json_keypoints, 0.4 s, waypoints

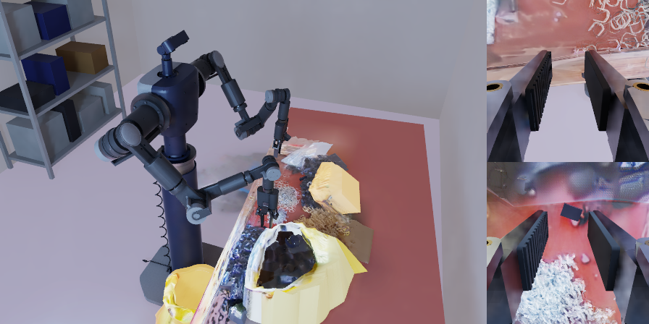R 483 -105 14, 0 -1 -100, -100 0 0, 31. L 411 276 144, -10 6 -99, -8 -100 -5, 25. Camera 879 -1470 1319, -29 77 -56, 94 35 0
{"right": {"points": [482.6, -104.7, 134.3, 508.3, -105.4, 14.4, 457.6, -105.3, 14.2]}, "left": {"points": [423.1, 268.6, 263.0, 409.2, 253.2, 142.7, 412.9, 298.2, 145.0]}}

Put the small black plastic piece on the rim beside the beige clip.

{"right": {"points": [481.9, -106.7, 134.0, 509.3, -107.6, 14.3, 456.8, -107.6, 13.8]}, "left": {"points": [423.2, 268.5, 262.9, 409.2, 252.4, 142.6, 413.0, 299.2, 145.0]}}
